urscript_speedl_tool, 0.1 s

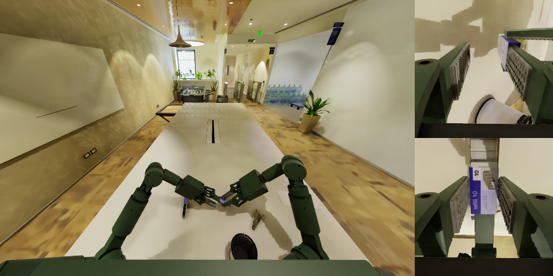R 88 565 326, -64 76 2, -2 1 -100, 29. L 47 576 326, 75 66 -1, 66 -75 -2, 37. Base. Camera 646, 0 52 85, 100 0 0

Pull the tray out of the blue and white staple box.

speedl(in_tool([0.002, -0.001, -0.005, -0.05, 0.00, 0.04]), a=5) # right
rq_move(197) # right
speedl(in_tool([0.000, 0.001, -0.014, 0.00, 0.00, 0.00]), a=5) # left
rq_move(148) # left
set_base([0.000, 0.000, 0.00])
